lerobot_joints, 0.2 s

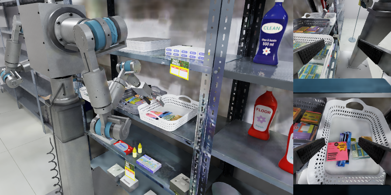R joints 101 -88 -109 -117 -10 86 7, 453 -213 75, 69 -2 -73, 12 -98 14, 92. L joints 104 74 -98 -118 -80 90 73, 202 219 112, 11 -89 -45, -99 -12 0, 93. Camera -352 -954 551, 65 67 -37, 72 -69 1
{"right_j1.pos": 100.6, "right_j2.pos": -88.4, "right_j3.pos": -108.7, "right_j4.pos": -116.7, "right_j5.pos": -10.1, "right_j6.pos": 85.5, "right_j7.pos": 7.0, "right_grip.pos": 98, "left_j1.pos": 104.5, "left_j2.pos": 74.2, "left_j3.pos": -98.0, "left_j4.pos": -118.0, "left_j5.pos": -80.2, "left_j6.pos": 90.0, "left_j7.pos": 73.4, "left_grip.pos": 100}

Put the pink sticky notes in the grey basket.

{"right_j1.pos": 99.3, "right_j2.pos": -77.9, "right_j3.pos": -108.6, "right_j4.pos": -114.0, "right_j5.pos": -0.4, "right_j6.pos": 78.1, "right_j7.pos": 8.0, "right_grip.pos": 99, "left_j1.pos": 104.6, "left_j2.pos": 74.3, "left_j3.pos": -97.8, "left_j4.pos": -117.9, "left_j5.pos": -80.0, "left_j6.pos": 90.0, "left_j7.pos": 73.6, "left_grip.pos": 100}
